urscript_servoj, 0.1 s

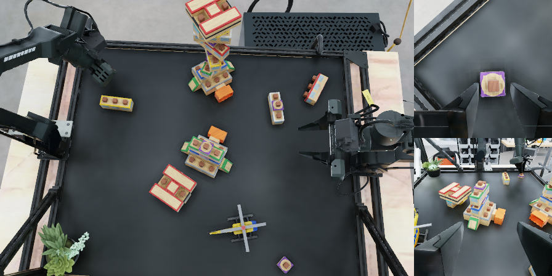R joints 0 14 22 -28 0 1, 3 -235 200, 1 94 -33, 100 -2 -1, 57. L joints 73 82 42 -31 7 21, 263 351 44, 25 -22 -94, -65 -76 1, 34. Camera -223 -13 959, 28 2 -96, 5 -100 0
servoj([-0.0039, 0.2459, 0.3859, -0.4851, 0.0039, 0.0116]) # right
rq_move(73) # right
servoj([1.2681, 1.4345, 0.7287, -0.5423, 0.1287, 0.3715]) # left
rq_move(146) # left

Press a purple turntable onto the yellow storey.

rq_move(71) # right
servoj([1.2669, 1.4450, 0.7135, -0.5104, 0.1268, 0.3499]) # left
rq_move(71) # left
